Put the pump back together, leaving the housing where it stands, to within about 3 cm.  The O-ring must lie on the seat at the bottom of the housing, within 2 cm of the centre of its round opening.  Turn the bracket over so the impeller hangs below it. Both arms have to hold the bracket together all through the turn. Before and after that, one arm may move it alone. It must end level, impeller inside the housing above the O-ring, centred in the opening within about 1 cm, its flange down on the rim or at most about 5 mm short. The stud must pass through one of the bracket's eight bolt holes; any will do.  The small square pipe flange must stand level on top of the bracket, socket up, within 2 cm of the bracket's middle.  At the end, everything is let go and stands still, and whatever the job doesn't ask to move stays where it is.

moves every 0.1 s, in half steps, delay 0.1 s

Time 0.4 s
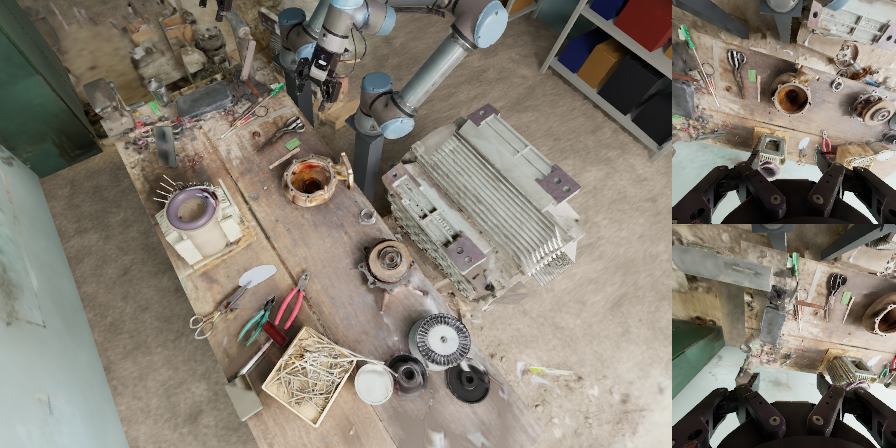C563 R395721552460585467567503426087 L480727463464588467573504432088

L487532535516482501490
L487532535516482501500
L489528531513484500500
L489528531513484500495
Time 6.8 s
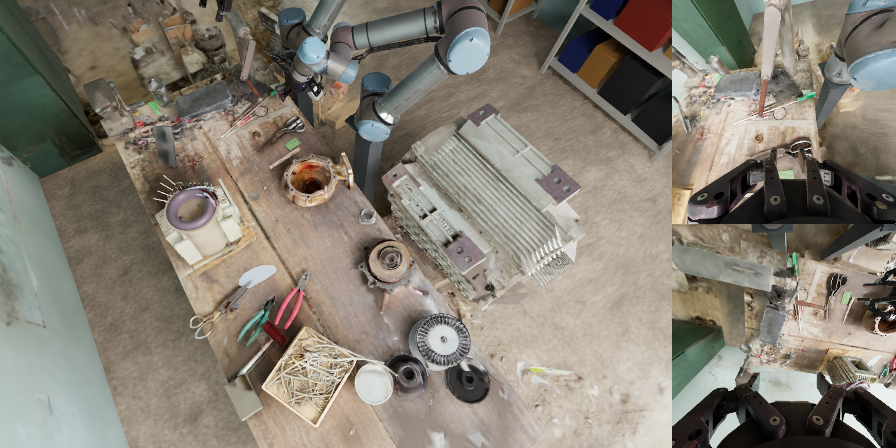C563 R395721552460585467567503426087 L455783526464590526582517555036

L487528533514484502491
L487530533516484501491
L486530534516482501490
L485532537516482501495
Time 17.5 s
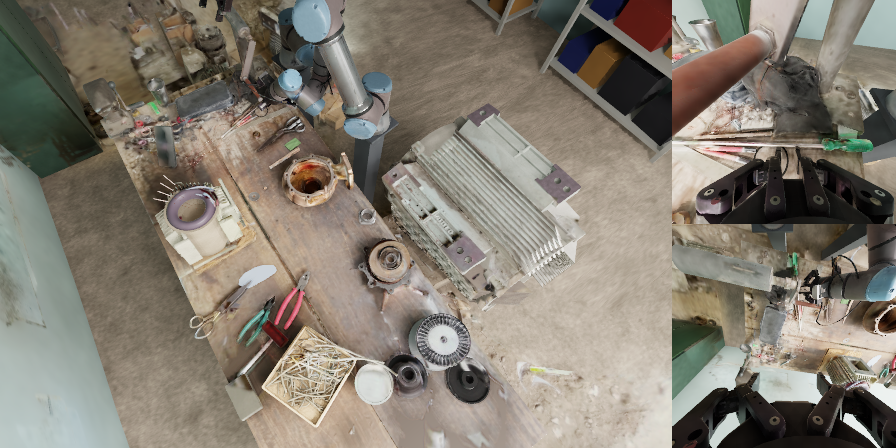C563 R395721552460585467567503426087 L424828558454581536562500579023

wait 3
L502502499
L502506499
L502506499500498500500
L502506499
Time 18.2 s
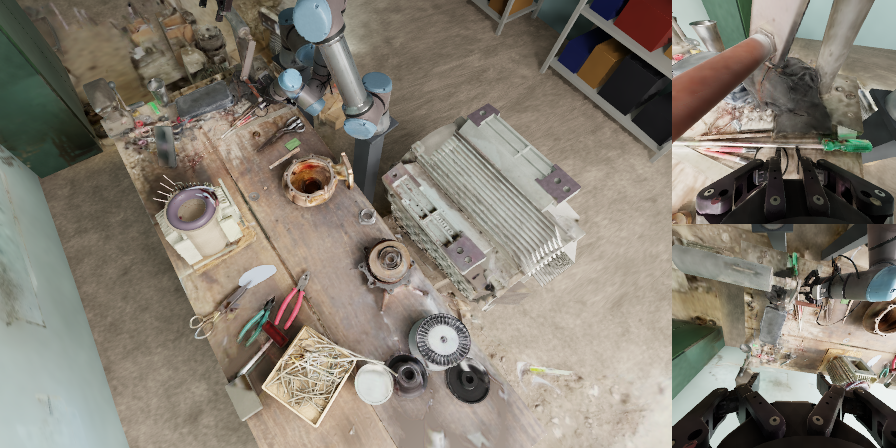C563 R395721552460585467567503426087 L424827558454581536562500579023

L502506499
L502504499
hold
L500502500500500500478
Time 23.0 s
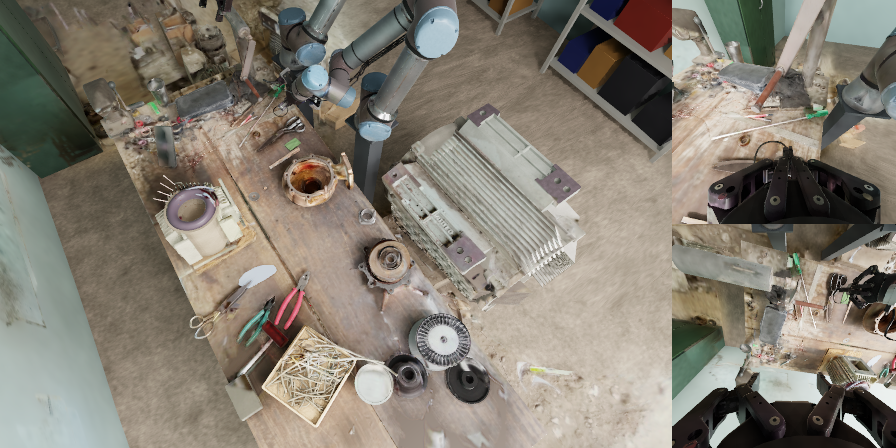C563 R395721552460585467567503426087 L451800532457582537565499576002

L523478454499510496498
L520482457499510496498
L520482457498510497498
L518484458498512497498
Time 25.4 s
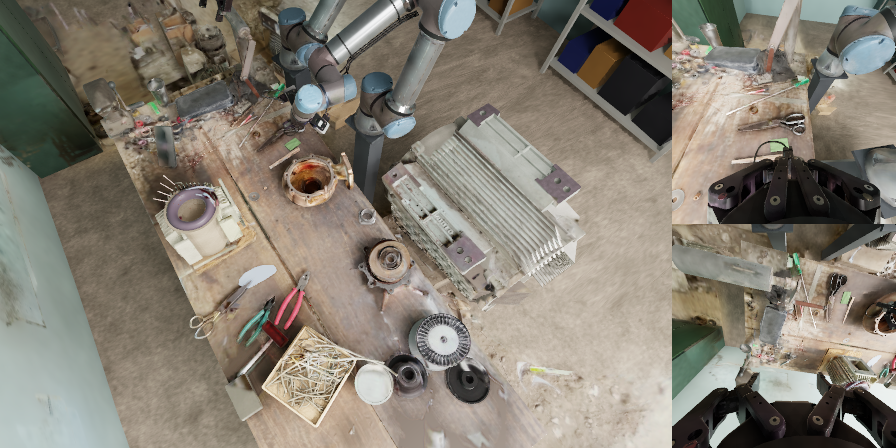C563 R395721552460585467567503426087 L465791500480588543583493555002

L517490454498514494498
L517490454498514494498
L517490454496512495498
L517490454496512495498
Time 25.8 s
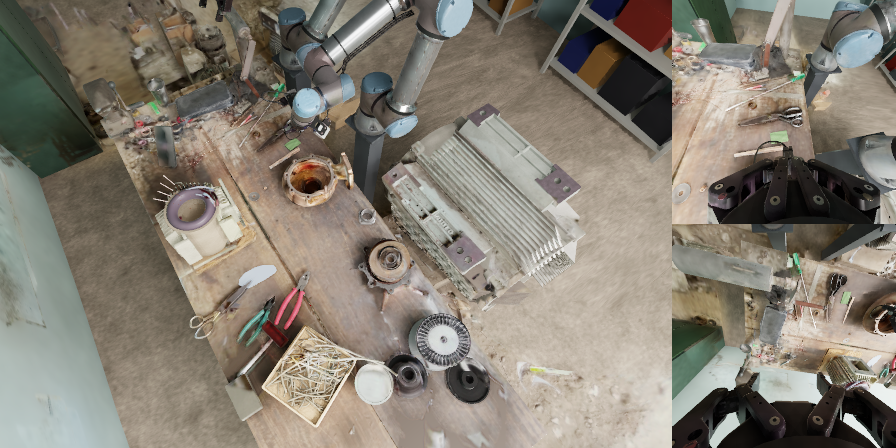C563 R395721552460585467567503426087 L467789494484589543586491550002

L517490454496512495498
L517492454498512494498
L517494454498512494498
L517496454498512494498
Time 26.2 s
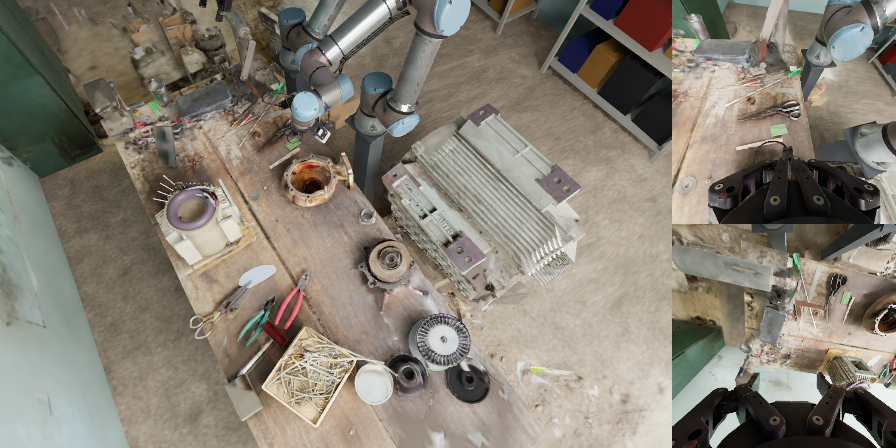C563 R395721552460585467567503426087 L470788489488590543588490546002

L517496454498510494498
L519498453499510496498
L519498453499510496498
L519498453499510496498
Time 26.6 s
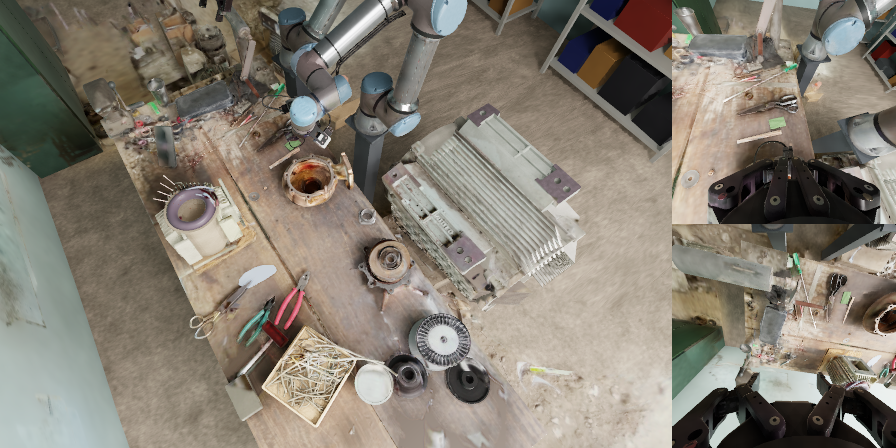C563 R395721552460585467567503426087 L472788483492590542590488542002

L517498454498510494498
L517500454498510494498
L517504454498510497498
L517508454498508497498
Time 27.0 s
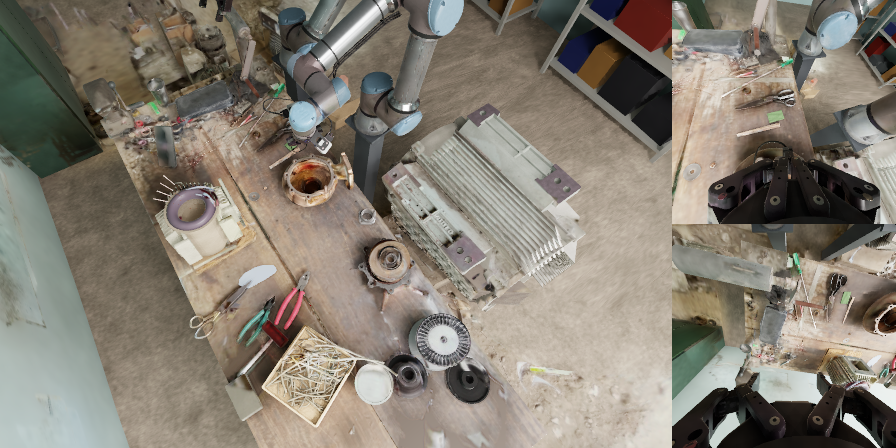C563 R395721552460585467567503426087 L474788478496591542591486538002

L519510455498508497498
L519510455499508496498
L519512455499508496498
L515510461500506497498
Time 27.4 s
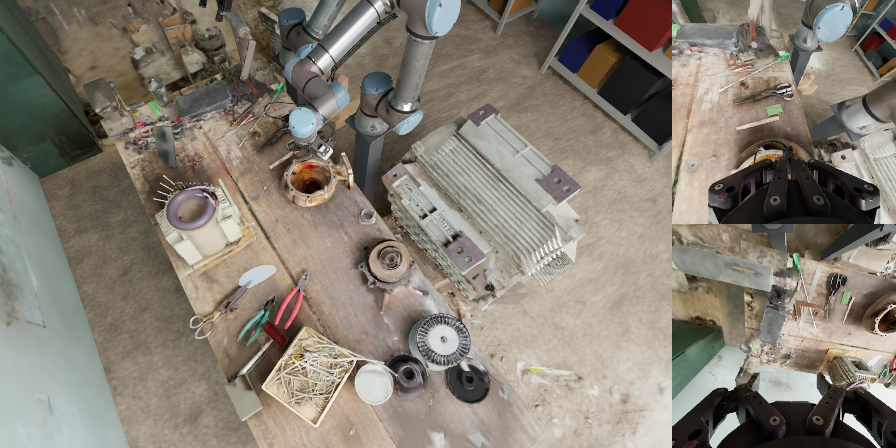C563 R395721552460585467567503426087 L476789473498591542593486535002

L515512463
L514514466
L513516467499502498498
L514516469
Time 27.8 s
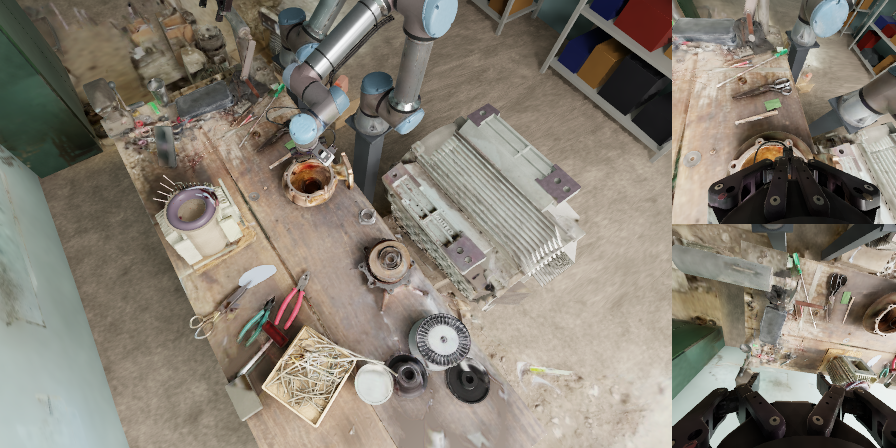C563 R395721552460585467567503426087 L478790468500591542593485533002

L512516470
L509514473
L509514475499502498498
L507512477
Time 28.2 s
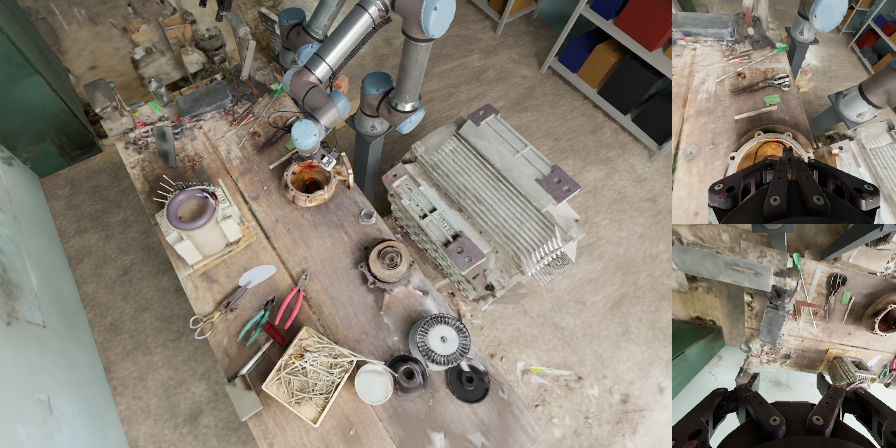C563 R395721552460585467567503426087 L480792465501591541593484533002

L507512480
L505510481
L503508485
L505508486
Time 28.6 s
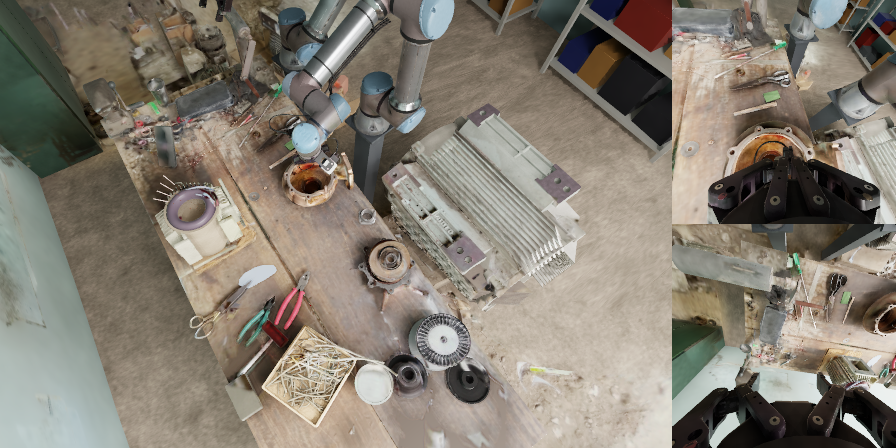C563 R395721552460585467567503426087 L481793463501591541593484532002

L503508488
L503508488
L503508488
L501508489
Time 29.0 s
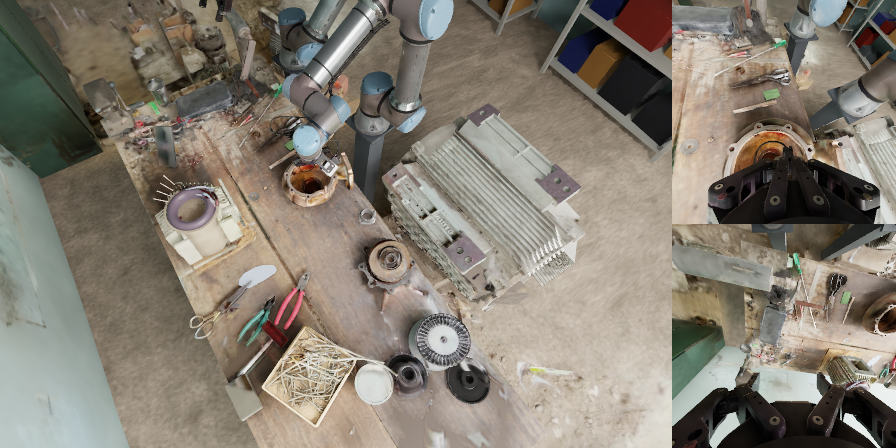C563 R395721552460585467567503426087 L482794461502591541593484532002

L503508490
L501506492
L501506492
L501506492
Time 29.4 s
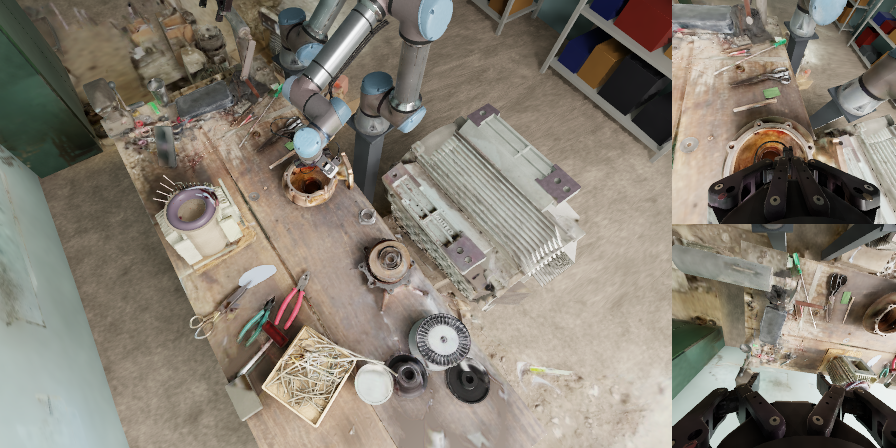C563 R395721552460585467567503426087 L482795460502591541593484532002

L501506492
L501506492
L501506492
L501506492
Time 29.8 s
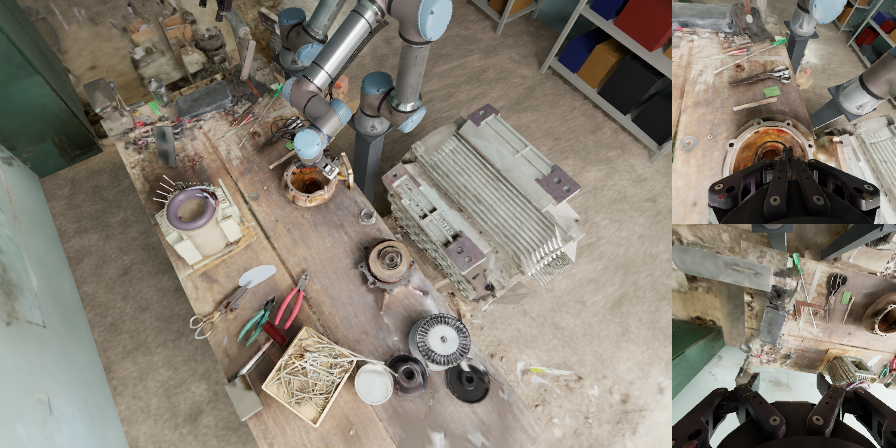C563 R395721552460585467567503426087 L482796460502591541593484532002

L501506492
L501506492
L501504492
L501504494
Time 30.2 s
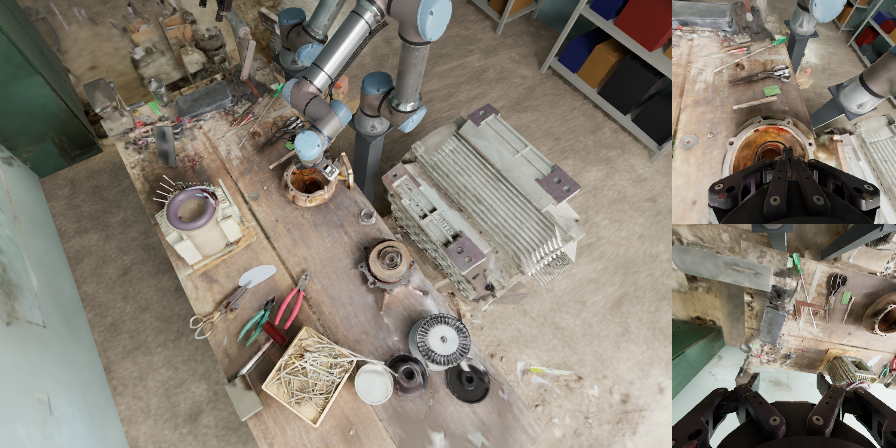C563 R395721552460585467567503426087 L483796459502591541593484532002

L499502496
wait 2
L500512497
L500524497
L502536499
L503534500
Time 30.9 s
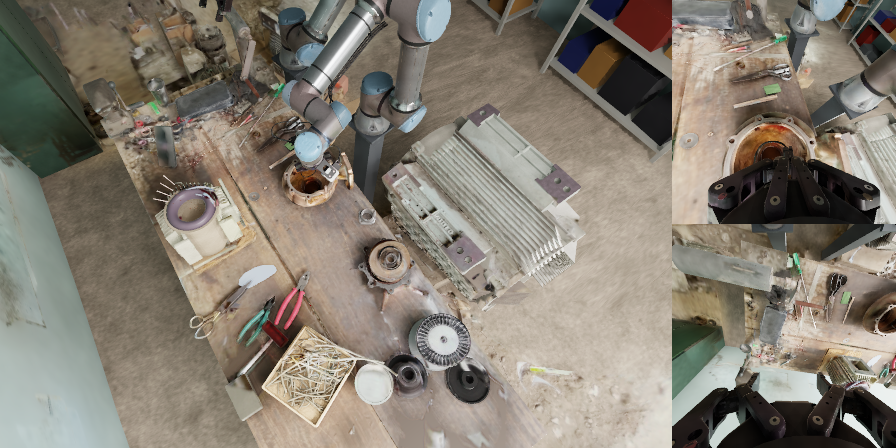C563 R395721552460585467567503426087 L483797458501591541593484532002

L501538502
L501540502
L501544502
L501548502
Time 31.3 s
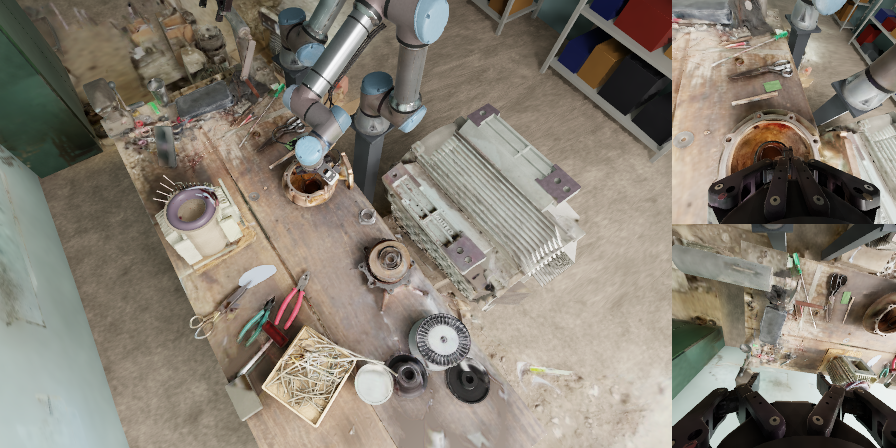C563 R395721552460585467567503426087 L483802458501591541593484532002

L504542502
L504542502
L504542502
L503546500
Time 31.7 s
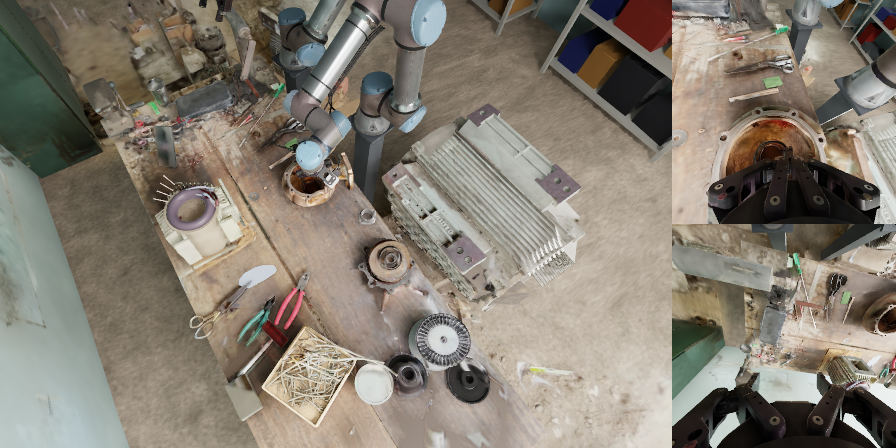C563 R395721552460585467567503426087 L483807458501591541593484532002

L501538502
L501538502
L501538502
L502540503
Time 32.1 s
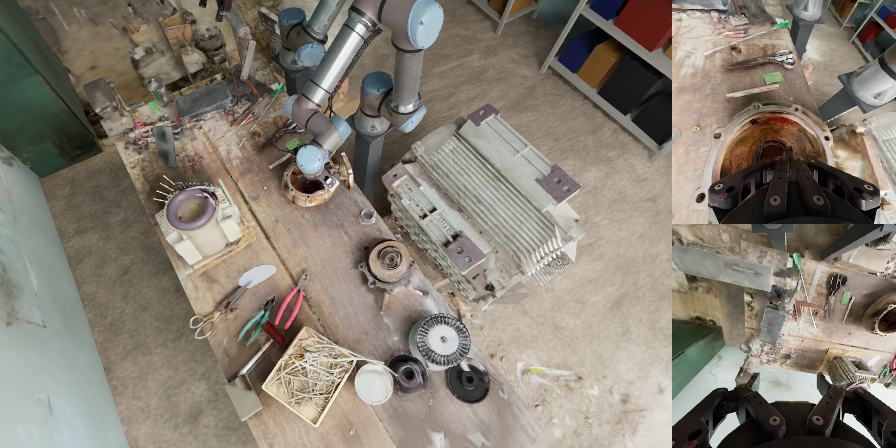C563 R395721552460585467567503426087 L483812458501591541593484532002

L502540503
L502532503
L501522502
L501512502500502500514
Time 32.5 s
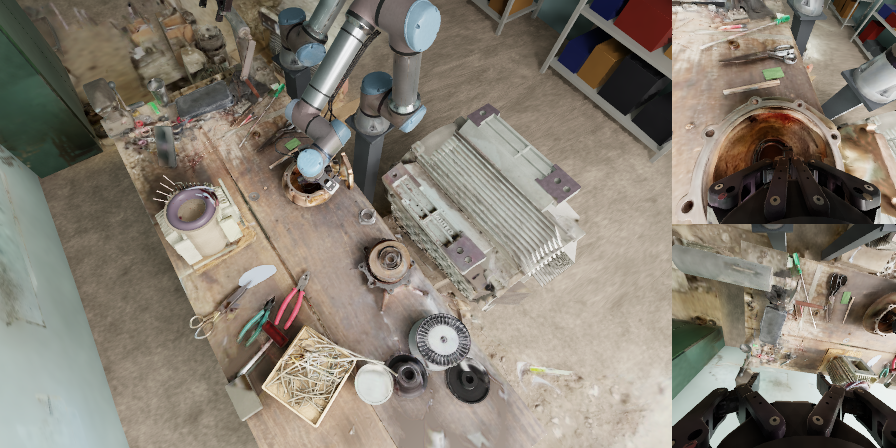C563 R395721552460585467567503426087 L483816458501591541593484532002

L501506502500502500510
L501504502500502500510
L501502502500502500510
hold
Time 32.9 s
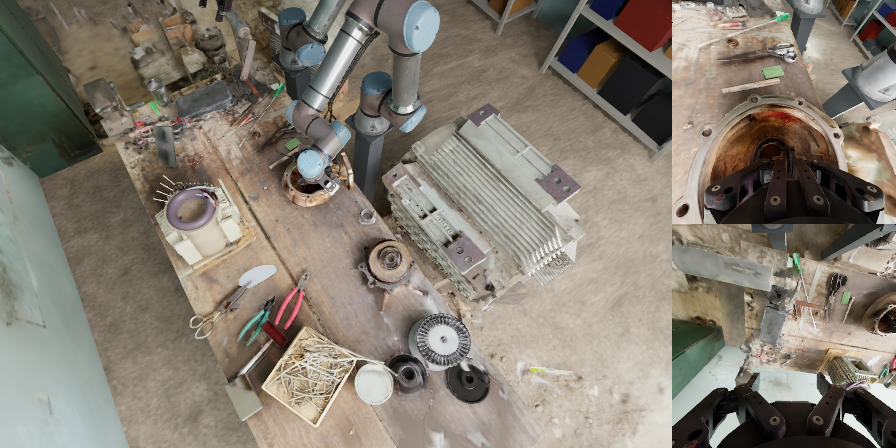C563 R395721552460585467567503426087 L483817458502591541594484532011

hold
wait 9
L500478500
L500456500
L500414500
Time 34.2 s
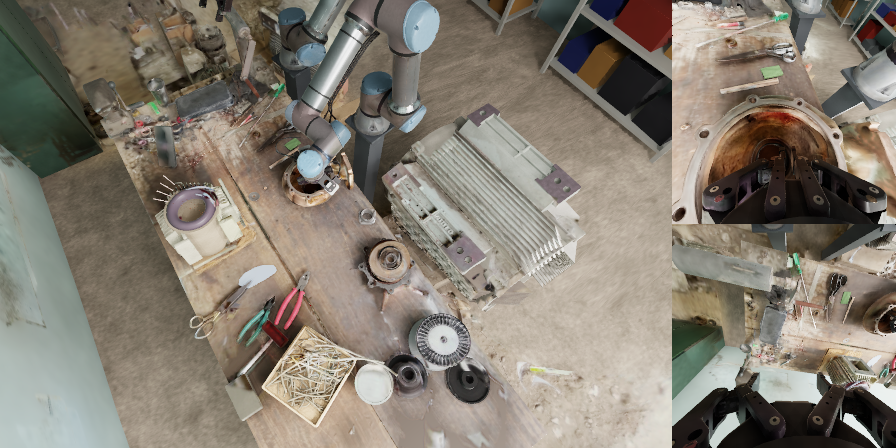C563 R395721552460585467567503426087 L483817458502591541594484531012

L499380498
L499360498
L500350500
L500370500
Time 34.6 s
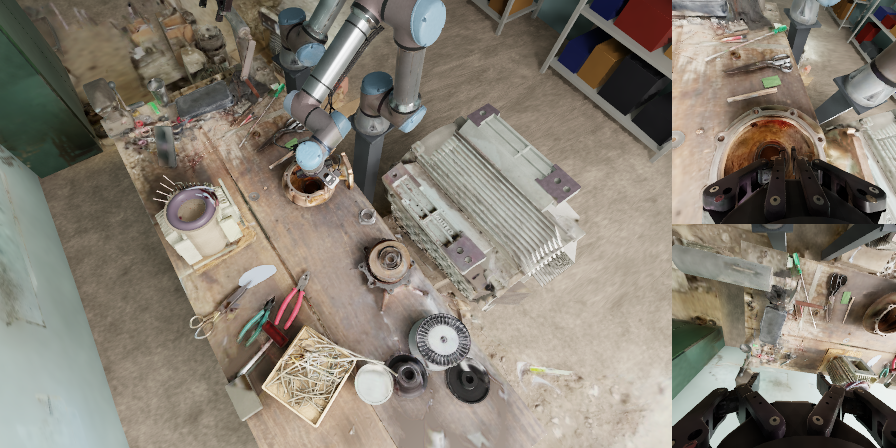C563 R395721552460585467567503426087 L483805458502591541594484531012

L500390500
L500424500
L500452500
L500474500
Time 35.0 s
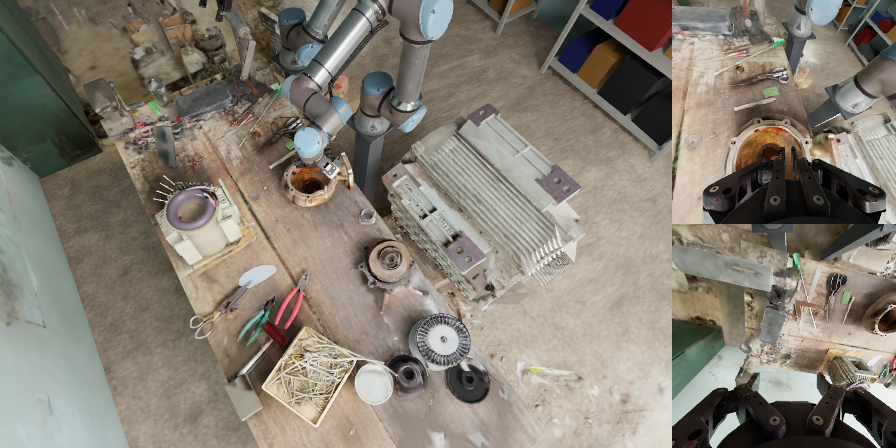C563 R395721552460585467567503426087 L483791458502591541594484531012

L500486500
L500494500
hold
hold
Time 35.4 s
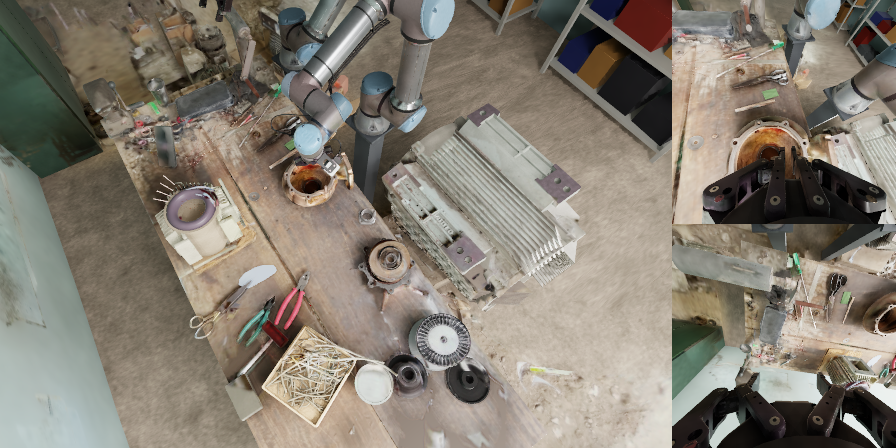C563 R395721552460585467567503426087 L483789458502591541594484531012

hold
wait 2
R501510492503498498495
R502518486505496496495
R503528478508494494495
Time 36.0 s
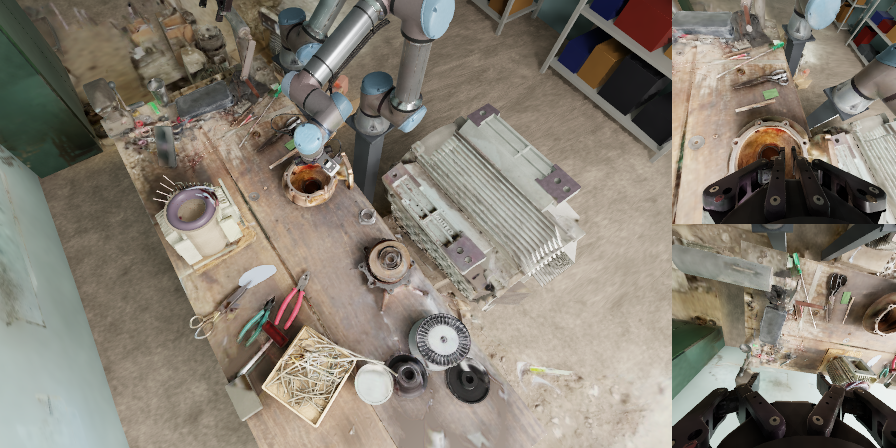C563 R395721552460586467567503426087 L483789458502591541594484531012

R502532473508494494490
R502534470510494493490
R504536469510494493491
R504536469510494493491
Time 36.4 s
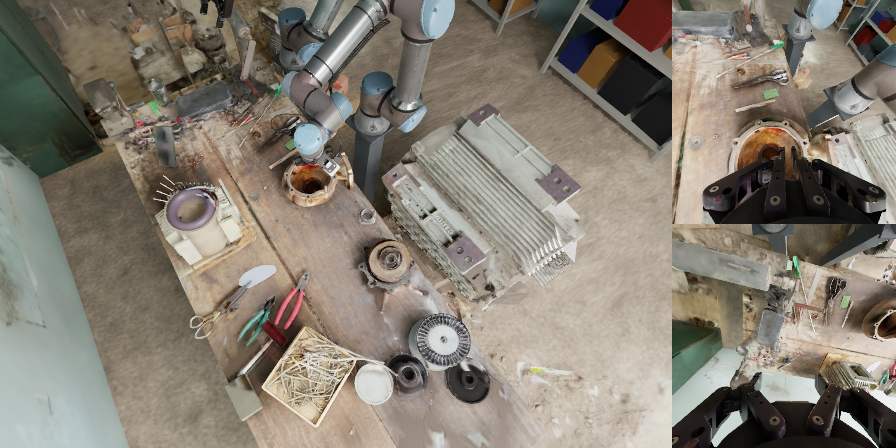C563 R396725549463588469569504428080 L483789458502591541594484531012

R504536469510492493495
R504536469510492493500
R503536468510492493500
R503538468510492493500
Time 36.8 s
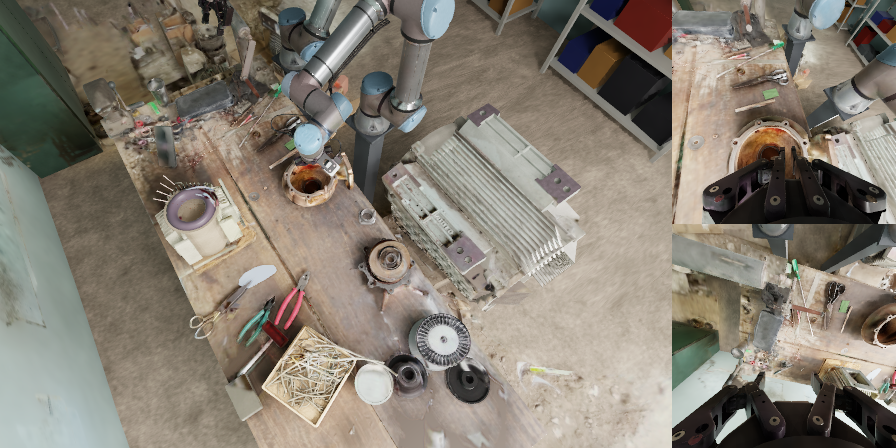C563 R396730546467590472571504430073 L483789458502591541594484531012

R502534470510494493500
R504534472510494493490
R505534471510494493490
R505534471510494493490
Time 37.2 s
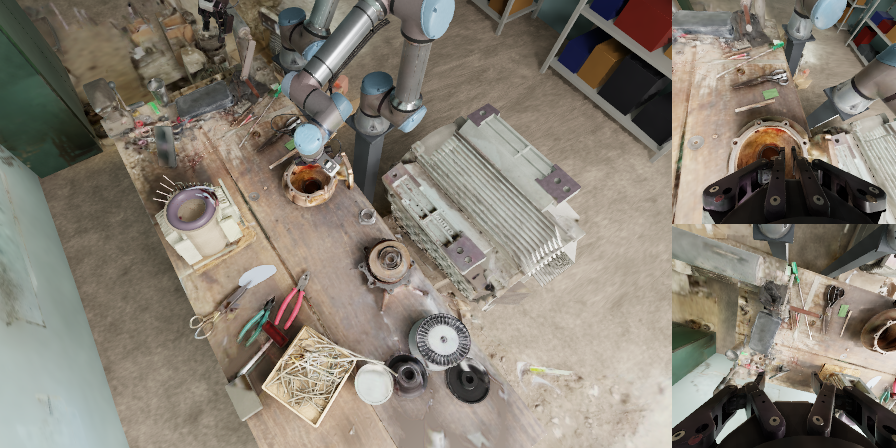C563 R397734542471592474574505432073 L483789458502591541594484531012

R504536469510494493490
R504536469510494493500
R504538469511492491500
R504538469511492491500
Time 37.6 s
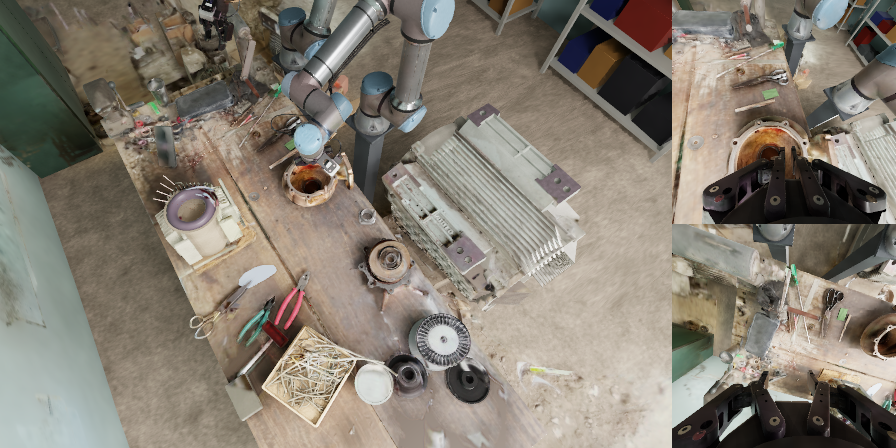C563 R397738538474594477576505435063 L483789458502591541594484531012

R505536471510492493500
R505534471510494493491
R505536471510494493491
R504536469510494493491
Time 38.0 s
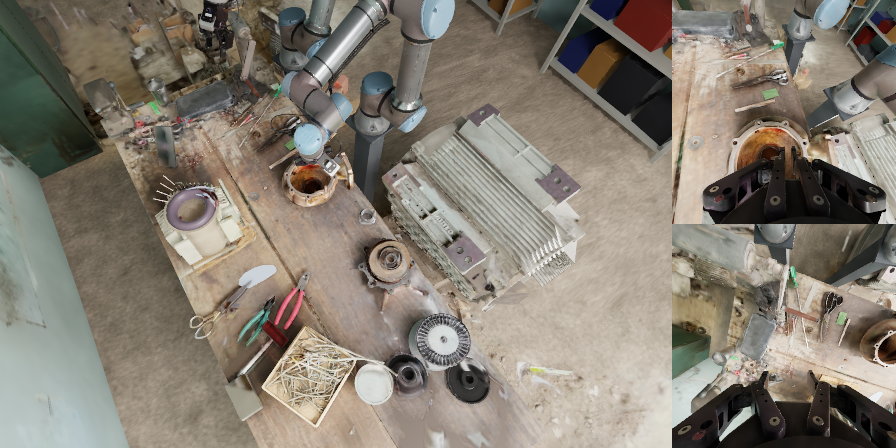C563 R398743535478596481578505437063 L483789458502591541594484531012

R504536469510494493490
R504538469510492493500
R504538469511492491500
R504538469511492491500
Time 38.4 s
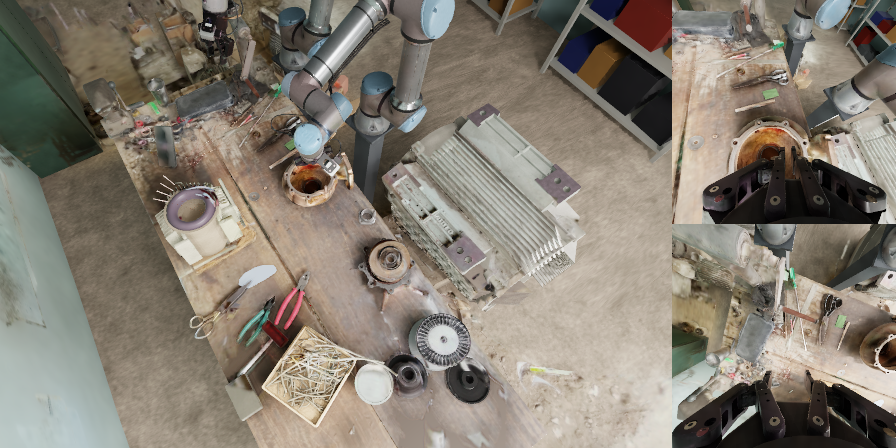C563 R398747531482597484580505440053 L483789458502591541594484531012

R504534472510492493500
R504534472510494493491
R504534472510494493491
R504536469510494493491
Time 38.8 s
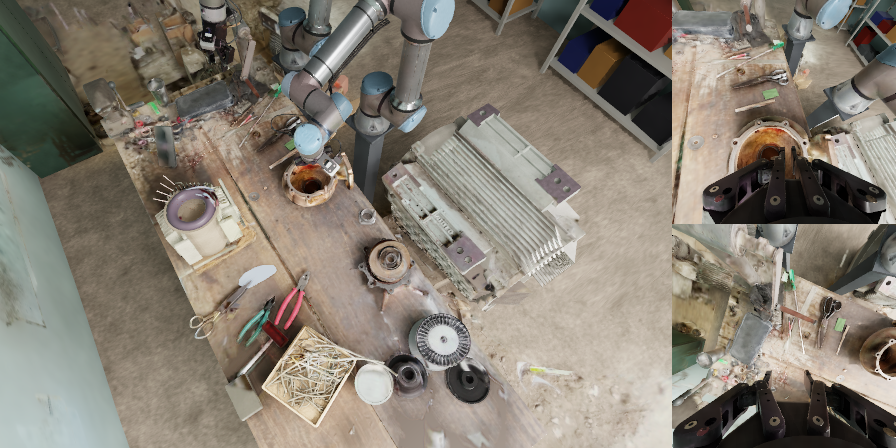C563 R399752528485598487581505442053 L483789458502591541594484531012

R504538469510492493490
R504538469511492491500
R504538469511492491500
R504538469511492491500
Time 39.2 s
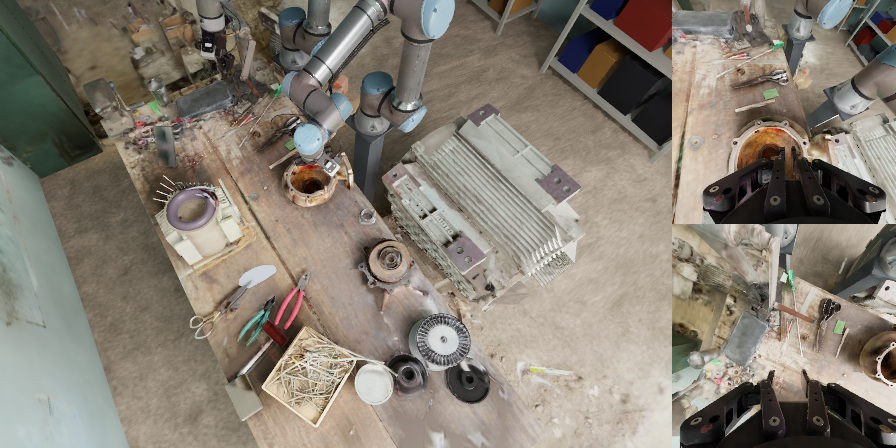C563 R399756524489599491583504445043 L483789458502591541594484531012

R505534471510494493500
R504536472510494493491
R504536472510494493491
R504538472510494493491
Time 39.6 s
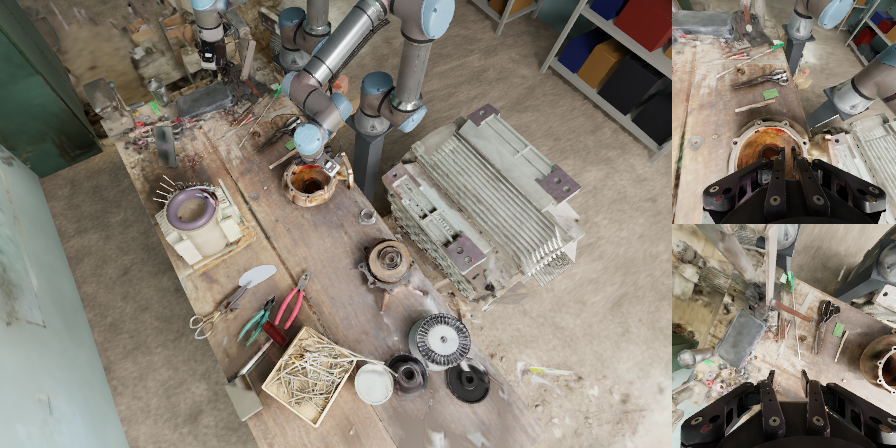C563 R400760521492600495585504447043 L483789458502591541594484531012

R504540472510492493490
R504540472510492493500
R505540474510492493500
R505540474510492493500
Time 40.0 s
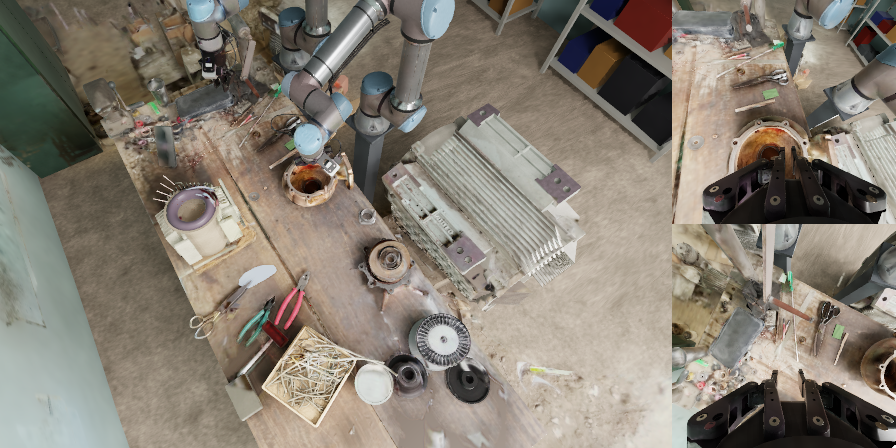C563 R400765517496600499586503450033 L483789458502591541594484531012

R505538474508494494500
R504538476508494494491
R506540478506494495491
R504542479506494495491
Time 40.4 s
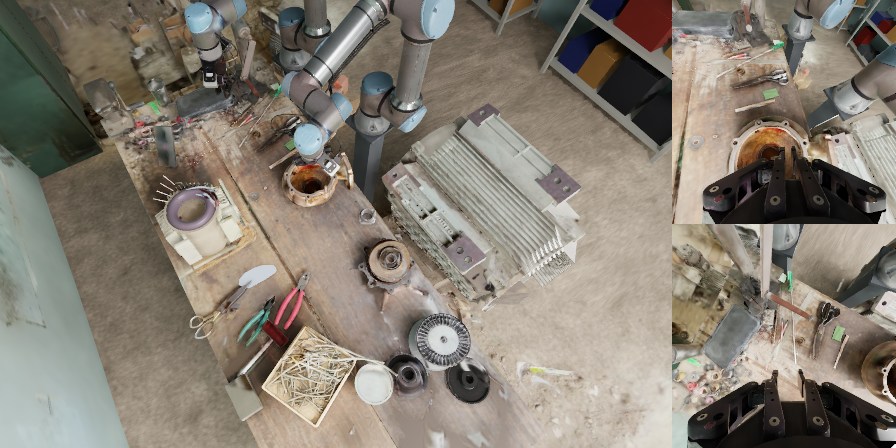C563 R401770514498600502588502452033 L483789458502591541594484531012

R504544479506494495490
R504544479506496495500
R504544479506496495500
R504544479506496495500
